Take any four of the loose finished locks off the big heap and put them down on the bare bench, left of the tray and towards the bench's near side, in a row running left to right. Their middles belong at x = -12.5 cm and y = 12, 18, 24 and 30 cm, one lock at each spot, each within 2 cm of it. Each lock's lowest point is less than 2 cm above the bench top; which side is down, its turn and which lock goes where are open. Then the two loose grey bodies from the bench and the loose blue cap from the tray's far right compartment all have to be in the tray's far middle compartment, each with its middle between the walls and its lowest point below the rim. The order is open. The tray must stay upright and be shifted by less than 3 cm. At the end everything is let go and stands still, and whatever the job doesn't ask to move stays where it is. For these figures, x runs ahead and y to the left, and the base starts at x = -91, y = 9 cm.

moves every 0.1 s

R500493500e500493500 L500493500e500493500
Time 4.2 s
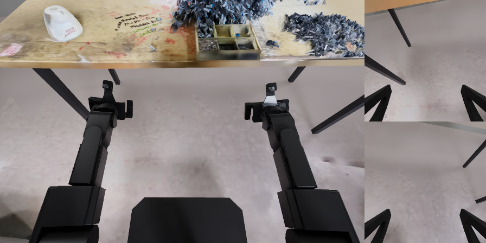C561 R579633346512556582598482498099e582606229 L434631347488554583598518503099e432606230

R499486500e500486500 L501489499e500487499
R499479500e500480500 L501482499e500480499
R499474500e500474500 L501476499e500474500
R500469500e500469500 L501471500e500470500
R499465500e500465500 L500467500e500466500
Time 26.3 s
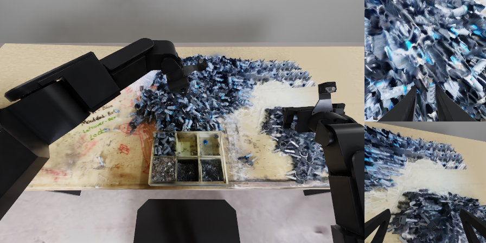C560 R599611327512556582598482497099e599602212 L506623354528596506518501402026e434563304

L503505495
L503504495
L503504495
L504503497
L503502497
L502501498
L499501498
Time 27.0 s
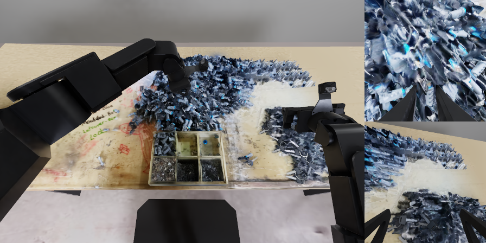C560 R599611327512556582598482497099e599602212 L507624354528596506517501401026e435563304

L499501498
L500502498
L499502499
hold
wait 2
L500499500500500500473
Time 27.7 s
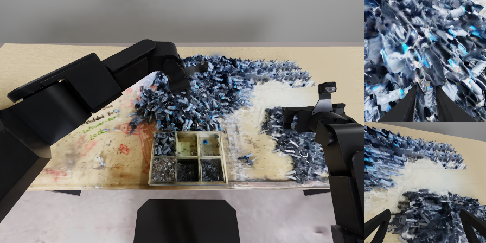C560 R599611327512556582598482497099e599602212 L507624353528596505516501401020e435563304

L499499500500500500473
L499500501500499500486
L499500501500499500486
L498500501500499500486
hold
L498500501
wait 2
L498488500
L498475500
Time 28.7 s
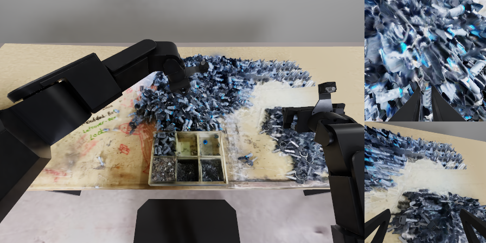C560 R599611327512556582598482497099e599602212 L507623353526596505517500402014e433564303

L489469493500498499490
L480468487502497499490
L462480475502493498490
L452495462501490498490e440503464
L447506452500489499490e438502457
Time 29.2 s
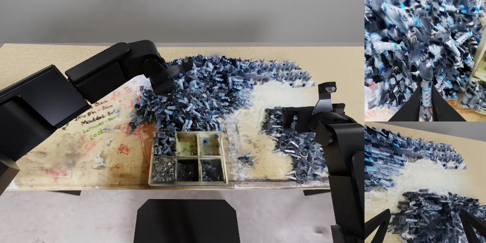C560 R599611327512556582598482497099e599602212 L490617343525596509533500406014e415565293

L447505453501490500490
L452505452500490499490
L453506452500489499490
L449504457502488499490
L447503457501488500490
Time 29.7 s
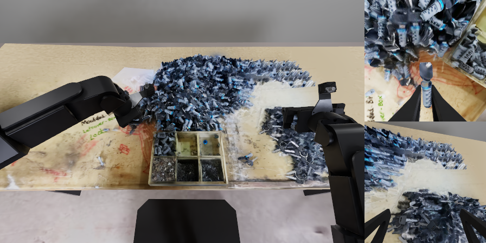C560 R599611327512556582598482497099e599602212 L465623321523596514553499415014e391563269

L447505456500488500490
L448505457501488500490
L447505456501488501490
L447505456500488501490
L447505457500487501490
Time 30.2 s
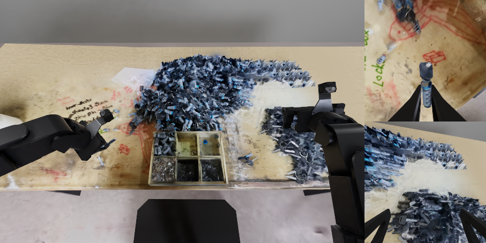C560 R599611327512556582598482497099e599602212 L438629300519596520572501431014e375549246

L446506457499487501490
L448509456498488501490
L449511459499488502490
L460518468498490501490
L469524474497491501490
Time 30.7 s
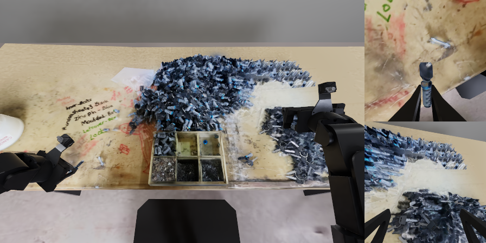C560 R599611327512556582598482497099e599602212 L416635283514596524584501446014e370532237

L482526488499494501490
L493524493
L503514500
L504506500
L503503499
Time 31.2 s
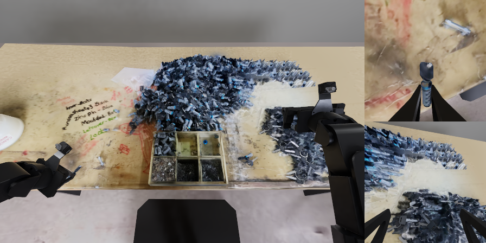C560 R599611327512556582598482497099e599602212 L412642282512596525586502450013e370535237

L503503499
L503503499
L503503499
L503503499
L503503499
L503503499499500499517
L503503499499500499517
L503503499499500499515
hold
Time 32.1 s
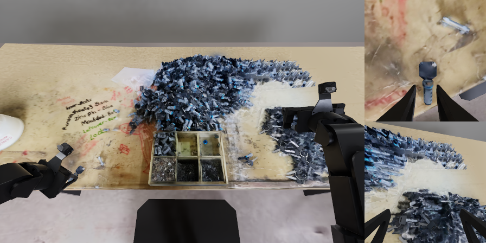C560 R599611327512556582598482497099e599602212 L413643281513596523586501450029e370536237

hold
hold
L500498502
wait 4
L501488501
L502478502
L515469514502498500500
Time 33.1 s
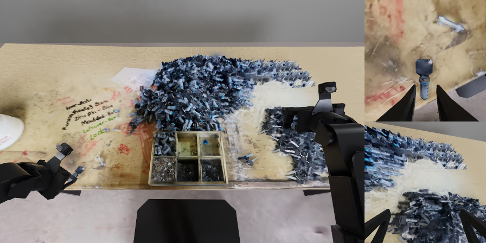C560 R599611327512556582598482497099e599602212 L413640280511597521587500451029e370536237

L524467526503497500500
L544469544506496497500
L555475550507494496500
L564479550507494494500
L560478550506495495500
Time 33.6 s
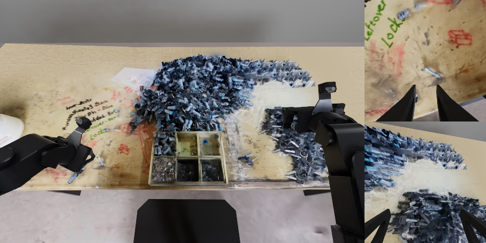C560 R599611327512556582598482497099e599602212 L431630297508597525592503461029e375549242

L555477551507494496500
L554477551507494496500e531549532
L555479547506494496500e536546537
L553480549506493496500
L549480550506493498500
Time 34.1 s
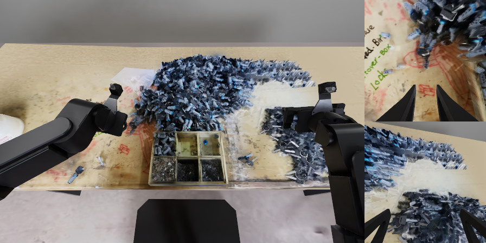C560 R599611327512556582598482497099e599602212 L456621320507594534597502474029e391570260

L547483548505493498500
L549484546504494498500
L547483547504493499500
L547483548504492499500e549495554
L547484548504492499500e550489553
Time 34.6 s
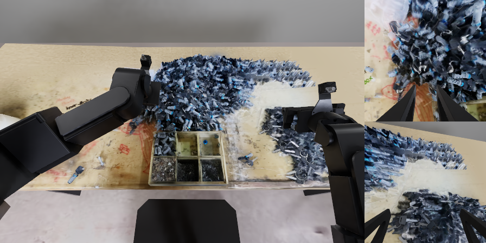C560 R599611327512556582598482497099e599602212 L477615339505591540599500487029e412577281

L546483547504494500500
L546485546503493500500
L542490542503493500500
L538492541503493500500e549483531
L525503532502495501500e536487520
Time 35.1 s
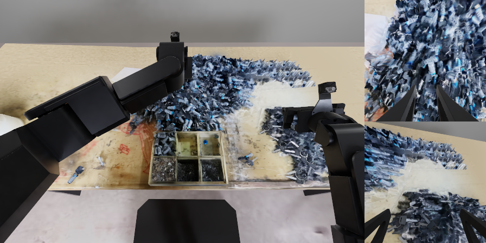C560 R599611327512556582598482497099e599602212 L501609360502589545600498498029e438572299

L516510525501498502500
L506518512
L500521504
L498513500
L499510496
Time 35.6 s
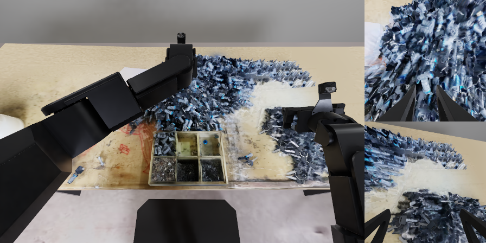C560 R599611327512556582598482497099e599602212 L503615366499588547600501499029e445572301

L502503497
L502501498
L502501498
L502501498
L502501498
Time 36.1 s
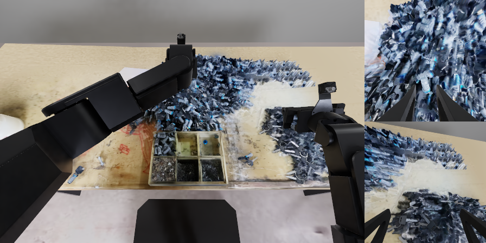C560 R599611327512556582598482497099e599602212 L503615365500589546600501499029e445572301

L501501499
hold
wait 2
L499502500500498500500
L498505500500496500500
L498508500500495500500
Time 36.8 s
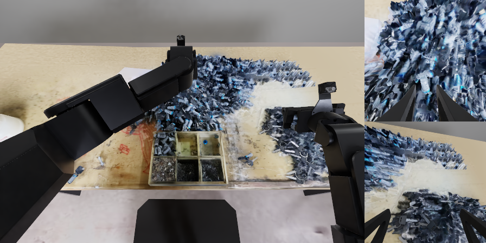C560 R599611327512556582598482497099e599602212 L504616365499589546600500502029e445573300

L498506500500496501500
L497506500500497501500
L497505501500497501500
L496508500500496501500
L497505501
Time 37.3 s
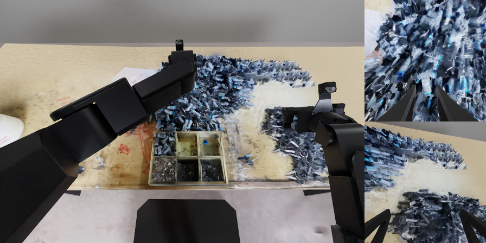C560 R599611327512556582598482497099e599602212 L503620365497589545600500508029e447575299

L498505501
L498505502
L498507501
L499506500
L500504502
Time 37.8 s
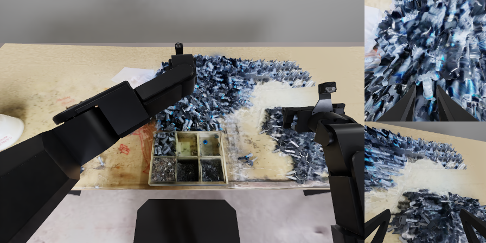C560 R599611327512556582598482497099e599602212 L502623365496589546600500509029e448576298

L502503504
L502502503
hold
hold
L498500501
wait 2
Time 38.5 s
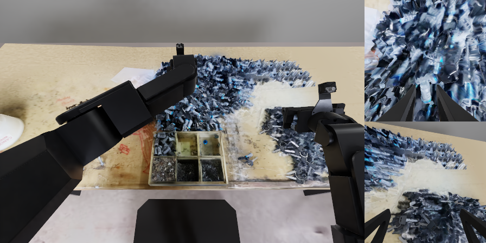C560 R599611327512556582598482497099e599602212 L503623366496589546600500509029e449577298

L499499501500500500471
L499499501500500500471
L499499501500499500484
L499499500500500500488
L500499501500500500488
L499499500500500500488
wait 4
L500487500
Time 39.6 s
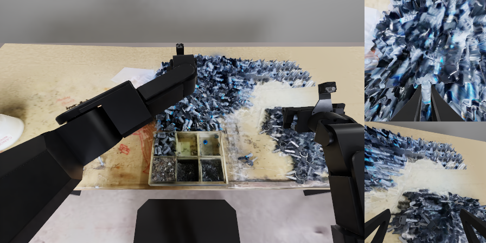C560 R599611327512556582598482497099e599602212 L503624365496589545600500509012e448576299

L500475500
L493469495501502501490
L483465492502503502490
L468479478498506502490
L459491466495508503490
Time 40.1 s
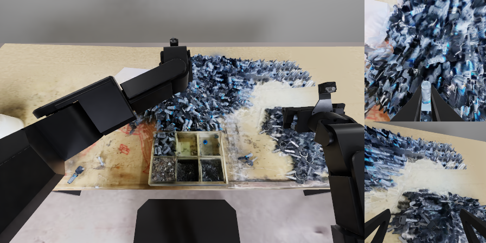C560 R599611327512556582598482497099e599602212 L496615357497592539600501505011e438572299

L456501457494510503490
L459507453493511502490e444486483
L460515446490511502490e446486480
L456511450492512504490
L458509451491511502490
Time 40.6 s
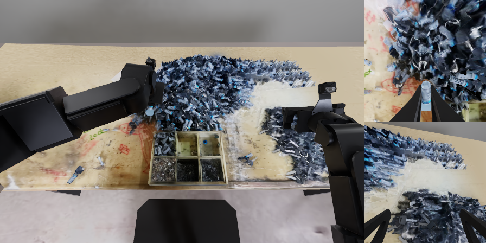C560 R599611327512556582598482497099e599602212 L475619336499597525599505487012e412566290

L458513447490511502490
L457513447490510502490e455480470
L456513448490510503490e457475471
L454511449491511504490
L457510450491510502490
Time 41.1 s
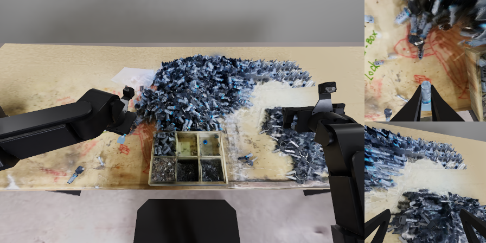C560 R599611327512556582598482497099e599602212 L456625314498599510595505470012e393559276

L456513446489509503490
L454513447489509504490
L457516450490509503490
L458518450490508503490
L467523461491506503490
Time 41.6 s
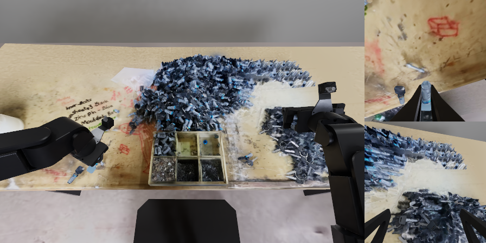C560 R599611327512556582598482497099e599602212 L435633290495600494588502453012e379549260

L475528470492505503490
L486528484495502502490
L492525492497500502490
L498515498
L503508497
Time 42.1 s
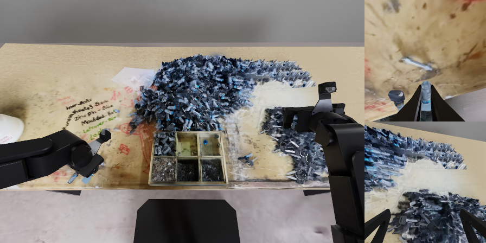C560 R599611327512556582598482497099e599602212 L430642285493599489587501451012e379550259

L502503496
L501503495
L501503495
L501502496
L501502497
hold
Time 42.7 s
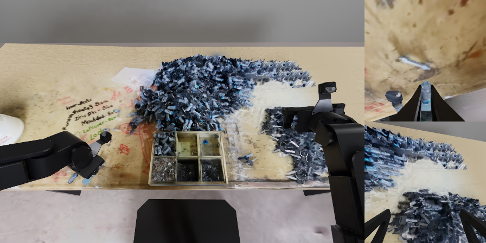C560 R599611327512556582598482497099e599602212 L430643284492599488587501450012e379550259

hold
hold
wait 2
L500499500501500500518
L500499500500500500518
L500499499500500500516
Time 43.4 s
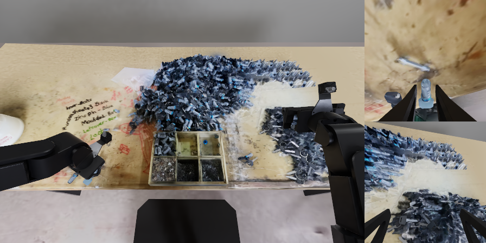C560 R599611327512556582598482497099e599602212 L430643284492599489587501450026e379550259

hold
hold
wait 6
L500488501
L501477503
L514469519502504497500
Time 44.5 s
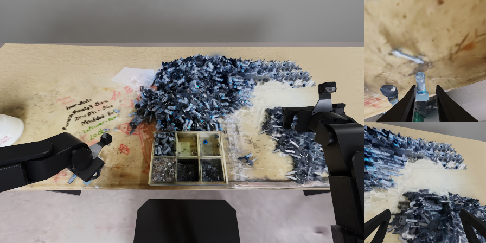C560 R599611327512556582598482497099e599602212 L431640282492599485586500449028e380550259

L521467534505506496500
L534469553509508494500
L546474557509511491500
L550477559509512491500
L542478561508510493500
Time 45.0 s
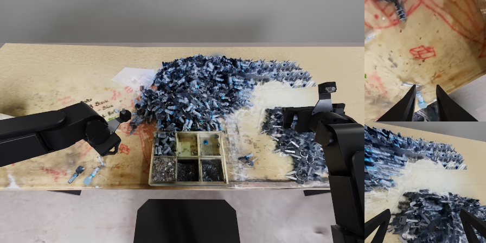C560 R599611327512556582598482497099e599602212 L448629301501600495575496434028e385551269

L539479561508510493500
L541479561508509493500
L541478560508509493500
L541477560508510493500
L540477561508509493500
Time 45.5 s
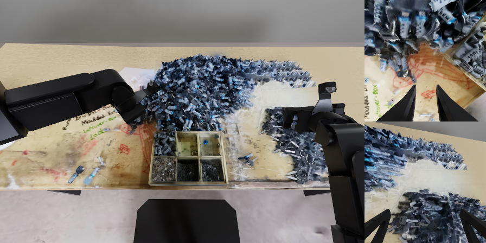C560 R599611327512556582598482497099e599602212 L469622325513599503559495419028e398553285

L540477561508508493500
L540476561507509493500
L540476560507509493500e537486536
L539475562507508493500
L538476560507508494500
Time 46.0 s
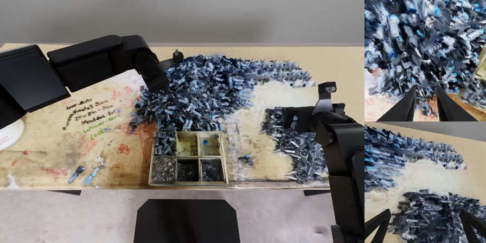C560 R599611327512556582598482497099e599602212 L490614350527596509541497409028e415550301

L534482555506507494500
L531486551506506495500
L519498542504501499500
L513507533
L505513519
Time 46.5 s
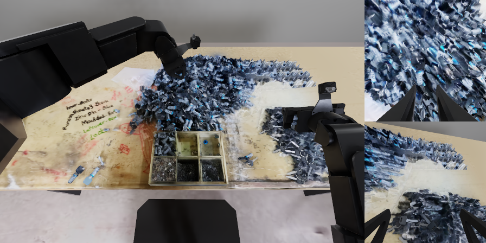C560 R599611327512556582598482497099e599602212 L504614366534593511533499406028e433547310

L500514512
L497506507
L498500505
L502497502
L503496502
L503496502
L503496502
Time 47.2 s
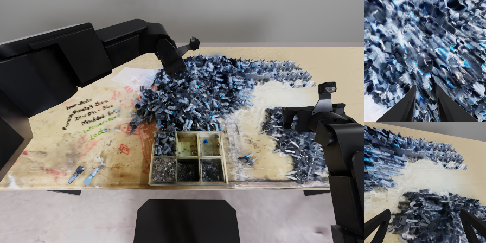C560 R599611327512556582598482497099e599602212 L503617369533594512534500406028e436547311

L502496502
L501497502
L500498501
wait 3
L500502500
L499505500
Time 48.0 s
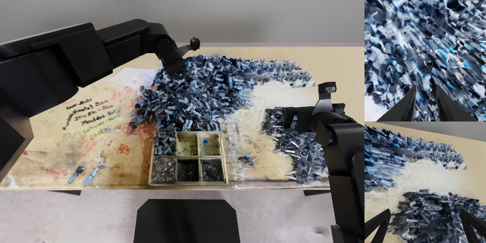C560 R599611327512556582598482497099e599602212 L503617369533593513534501406028e436547311

L499507500
L498505500
L498507499
L498509498
L497511498
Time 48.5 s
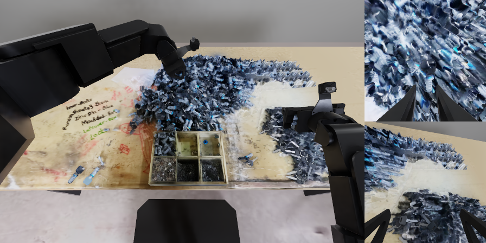C560 R599611327512556582598482497099e599602212 L503618370534593514534502406028e437547311

L498510497
L499511497
L500511497
L499513496
L499511496
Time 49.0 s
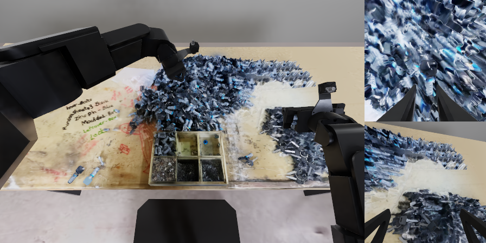C560 R599611327512556582598482497099e599602212 L503621370534593514534502406028e438548311

L500510497
L502509499
L502508498
L500506497
L498505497
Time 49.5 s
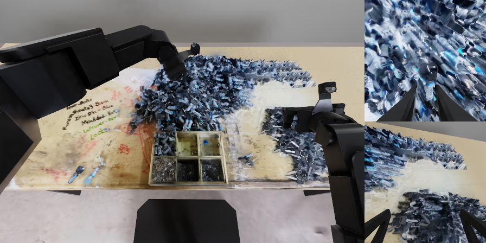C560 R599611327512556582598482497099e599602212 L504622370534593514534501406028e440549311

L497505497
L497505497
L498505497
L498504498
L498502499
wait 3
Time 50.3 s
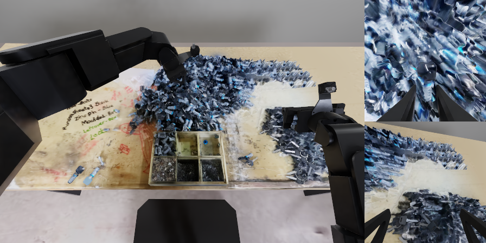C560 R599611327512556582598482497099e599602212 L504624370533593513534501406028e440549311

L499500500500500499471
L499500500500500499471
L499500500500500500484
L499500500500500500487
L500500500500500500487
L499500501500500500487
hold
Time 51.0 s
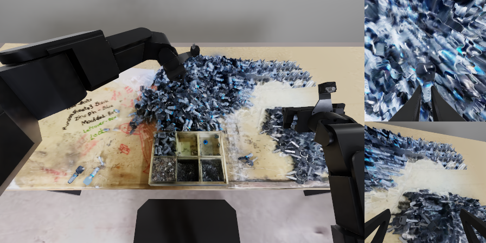C560 R599611327512556582598482497099e599602212 L504624369534593513534500406013e439549311

hold
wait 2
L499488500
L499476500
L493469492500499500490
L487468485
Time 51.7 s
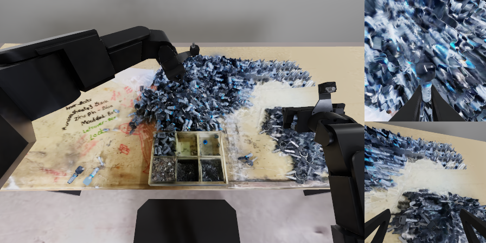C560 R599611327512556582598482497099e599602212 L502621367531595511535499406013e437549311

L478475470500496500490
L475486456499493501490
L476498442498494500490
L476506436496494500490e453522462
L476504438497493501490e458519461
